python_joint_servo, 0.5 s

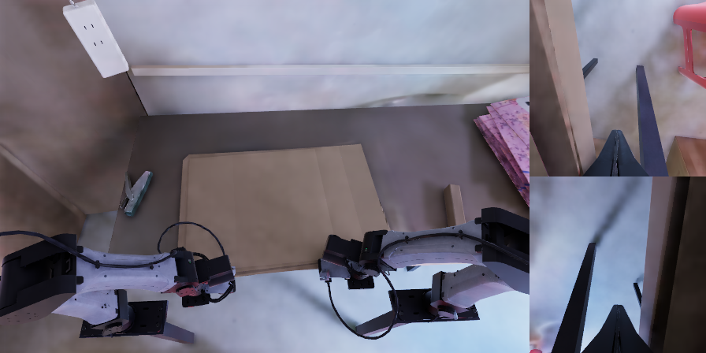R joints 68 89 36 -37 5 -21, 93 -210 -13, 8 -4 -100, 100 -1 8, 0. L joints -75 87 35 -40 -8 10, 74 214 -7, 12 6 -99, -99 -9 -13, 0. Camera -113 32 863, 52 -1 -85, -4 -100 -1
right.servo_j([1.190, 1.558, 0.633, -0.651, 0.090, -0.373])
right.gripper.move(0.000)
left.servo_j([-1.301, 1.513, 0.610, -0.691, -0.131, 0.171])
left.gripper.move(0.000)

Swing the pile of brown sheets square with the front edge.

right.servo_j([1.044, 1.586, 0.696, -0.620, 0.052, -0.515])
left.servo_j([-1.008, 1.537, 0.660, -0.608, -0.089, 0.520])
